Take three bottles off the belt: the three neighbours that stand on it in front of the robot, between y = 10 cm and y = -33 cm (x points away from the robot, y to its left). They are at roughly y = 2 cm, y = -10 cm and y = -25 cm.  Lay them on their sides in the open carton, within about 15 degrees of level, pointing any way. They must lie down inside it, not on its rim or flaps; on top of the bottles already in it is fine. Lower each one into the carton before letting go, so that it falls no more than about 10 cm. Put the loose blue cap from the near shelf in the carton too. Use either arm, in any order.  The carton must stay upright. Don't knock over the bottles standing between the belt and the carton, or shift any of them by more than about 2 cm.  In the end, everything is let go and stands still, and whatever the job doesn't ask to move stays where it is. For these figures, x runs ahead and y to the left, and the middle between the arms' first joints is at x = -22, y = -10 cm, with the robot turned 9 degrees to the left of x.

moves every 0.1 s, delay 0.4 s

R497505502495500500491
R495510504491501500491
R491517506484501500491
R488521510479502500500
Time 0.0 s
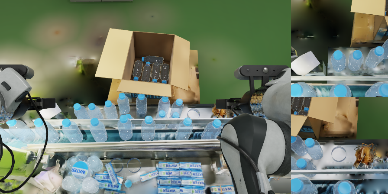C561 R570646325498589546600502501090e552600177 L417641324499587549600500501089e432603173

R485522514475503500500
R484522518473504500500
R483522520471504500500
R483523520471504500500
R483523520471504501500
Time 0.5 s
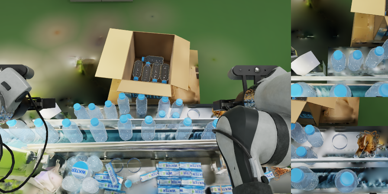C561 R567654325499596529600501500081e552592188 L417641324499587549600500501089e432603173

R483522520472504501500
R482522519472504502500
R481521519472504502500
R480521518472504502500
R480521519472504502500
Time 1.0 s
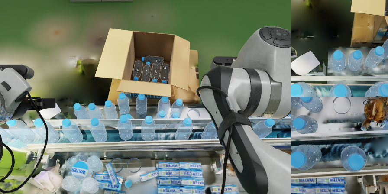C561 R563663329500600499600500497081e553579210 L417641324499587549600500501089e432603173

R480521519472505502500
R479522519472505502500
R479522519473505503500
R479522519473505503500
R480521519473505502500
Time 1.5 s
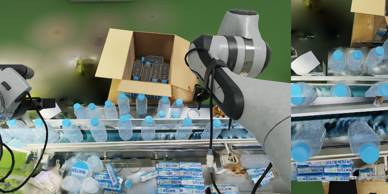C561 R557674332498593463600500494081e555575244 L417641324499587549600500501089e432603173

R480521519473505502500
R484513517480504502500
R484512517482504502500
R485509515483504501500
R486505512485503501500
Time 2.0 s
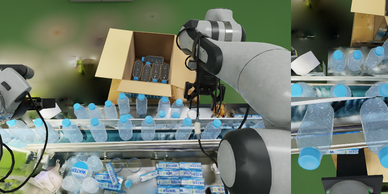C561 R552683336494578437600500491081e556581269 L417641324499587549600500501089e432603173

R487505511487503501500
R487505511488503501500
R488503510489503501500
R489502509491503501500
R490502509491503501500
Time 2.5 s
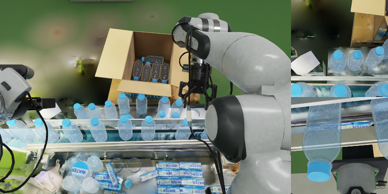C561 R549689339491563423599500489081e557593288 L417641324499587549600500501089e432603173

R490502508491503500500
R489502508491503500500
R490501507493503500500
R491499507495503500500
R493497505497502500500
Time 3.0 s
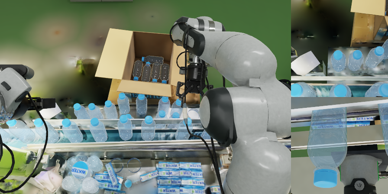C561 R547692340490555417599501488081e557599296 L417641324499587549600500501089e432603173

R494494504
R494493503
R494493503
R495496503
R496499502
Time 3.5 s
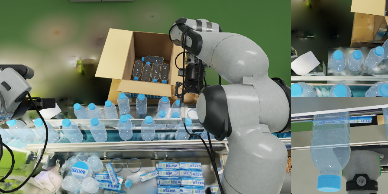C561 R546693341489551415599500488081e557604300 L417641324499587549600500501089e432603173

R498501501
hold
hold
hold
hold
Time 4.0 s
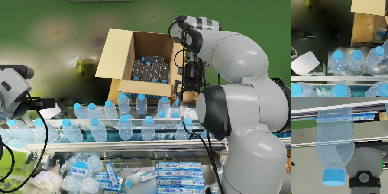C561 R545692342488550414599500486081e557604300 L417641324499587549600500501089e432603173

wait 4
R499511490
R498523482
R498524482
R497532475
R497535471
R497530474
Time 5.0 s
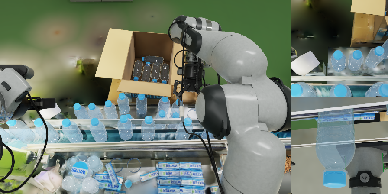C561 R545693342488549414599500486081e557605301 L417641324499587549600500501089e432603173

R498529473
R498527472
R498524475503499501500
R498521476503499501500
R499515480503499501500
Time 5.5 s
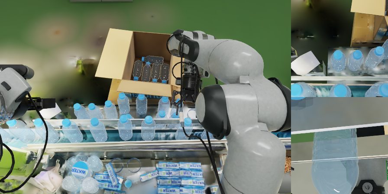C561 R543706334487548413599499485081e557605301 L417641324499587549600500501089e432603173

R500510484504499501500
R501505488504499501500
R501501491504499501500
R501499492504498501500
R501499493504498501500
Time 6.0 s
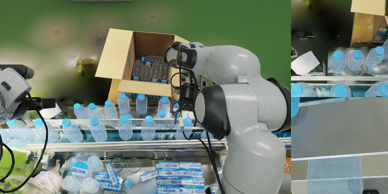C561 R542713329487547413599499484081e557604300 L417641324499587549600500501089e432603173

R501500492504498501460
R501500492503498501460
R502499492502498501460
R502499492501499501460
R503499494501499501460
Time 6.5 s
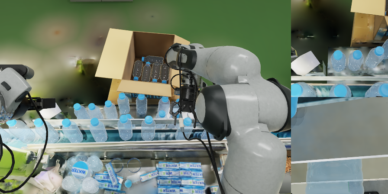C561 R542713329487549414599499484073e556603299 L417641324499587549600500501089e432603173

R503498496500499500460
R503487499499499500460
R502476501
R502460504
R503445504
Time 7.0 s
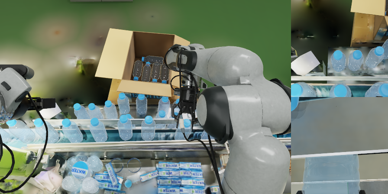C561 R542713327487551415599500485059e556600297 L417641324499587549600500501089e432603173

R503436505
R503433507
R502438508
R502444509
R501462508497501499490
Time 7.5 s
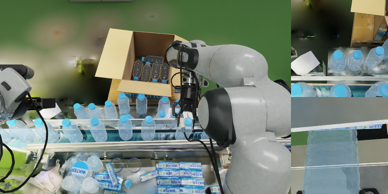C561 R542703327488551415599501486059e556597293 L417641324499587549600500501089e432603173

R500476507497502499490
R500487506496502499490
R500491505496502499490
R500491505496502499490
R499491505496502499490
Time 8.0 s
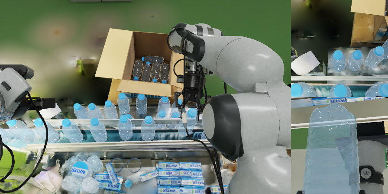C561 R543687328489553416599502488059e556591287 L417641324499587549600500501089e432603173

R499492506496502499490
R499495507497501499490
R500498507
R500501505
R500501503
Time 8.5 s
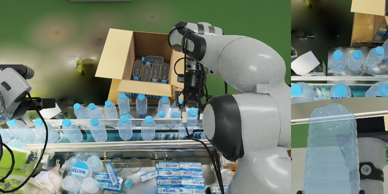C561 R543685328488551415599501486059e556592288 L417641324499587549600500501089e432603173

hold
hold
R500498498
R500498498
R500499498
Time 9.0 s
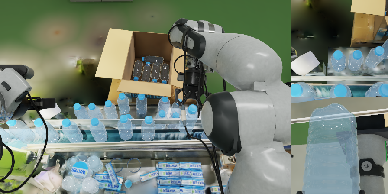C561 R543685330488549414599500486059e556593289 L417641324499587549600500501089e432603173

R500499498
R500499498
R500499498
R500499498
R497494511505500500490
R493490525510501500490
R490487538514501501490
R487488548517501501490
R487490550517501501490
R487497551517501500490
R486503552517501500490
R486507554517501500490
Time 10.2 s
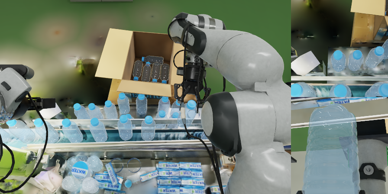C561 R541681339487559420599503485059e556593289 L417641324499587549600500501089e432603173

R488509542512500500490
R488513543512500500490
R487518547513500501490
R485522553515501501490
R488519543512501501490
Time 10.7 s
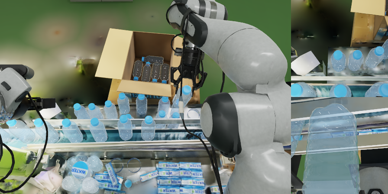C561 R537679353486573433599505485059e555593289 L417641324499587549600500501089e432603173

R488522543512501500490
R487525544512501500490
R485529550514501500490
R487525540511500500490
R486528540511500501490
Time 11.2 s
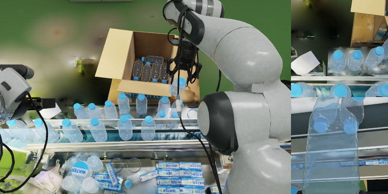C561 R534683366484582444598508484059e554595291 L417641324499587549600500501089e432603173

R486530541512501501490
R485534546514501501490
R488528537511500500490
R488530536511500500490
R487532537512500500490
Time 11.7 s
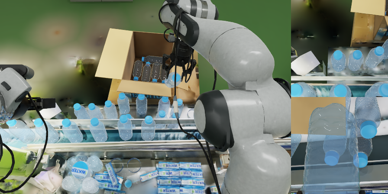C561 R530690378483589457598511484058e553597294 L417641324499587549600500501089e432603173

R486536543514501500490
R488530533511501500490
R488532532511501500490
R487534534512501500490
R486537539514501500490
